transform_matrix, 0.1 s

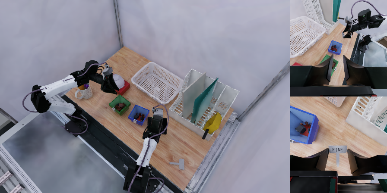R 277 -201 109, 68 29 -67, 49 -86 13, 65. L 248 114 273, 36 -90 -24, -86 -42 28, 30. Camera -169 -454 1235, 43 35 -84, 63 -78 0
right matrix: 0.544 0.491 0.681 0.277 0.419 -0.862 0.287 -0.201 0.728 0.129 -0.674 0.109; gripper: 0.065
left matrix: 0.351 -0.865 0.360 0.248 -0.112 -0.420 -0.901 0.114 0.930 0.276 -0.244 0.273; gripper: 0.030

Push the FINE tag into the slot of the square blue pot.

right matrix: 0.424 0.483 0.766 0.271 0.446 -0.848 0.288 -0.186 0.789 0.220 -0.574 0.125; gripper: 0.024
left matrix: 0.383 -0.884 0.267 0.265 -0.166 -0.350 -0.922 0.093 0.909 0.309 -0.281 0.272
